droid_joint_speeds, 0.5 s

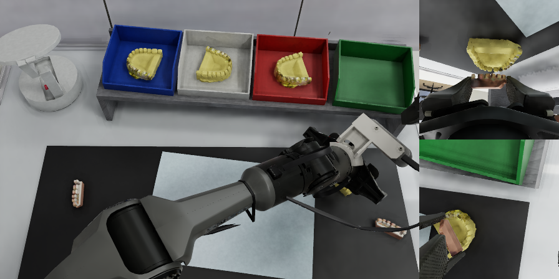R joints -18 98 -70 25 59 -36, 365 -355 163, 27 30 -92, 8 -96 -29, 75. L joints -59 146 -123 6 30 -12, 333 -258 67, 37 -56 -74, 80 59 -4, 51. Camera 1 -1 770, 48 0 -88, -2 -100 -1

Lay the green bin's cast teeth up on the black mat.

[0.00, 0.00, 0.00, 0.00, 0.00, 0.01, 0.24, 0.00, 0.02, 0.00, 0.01, -0.03, -0.01, 0.60]
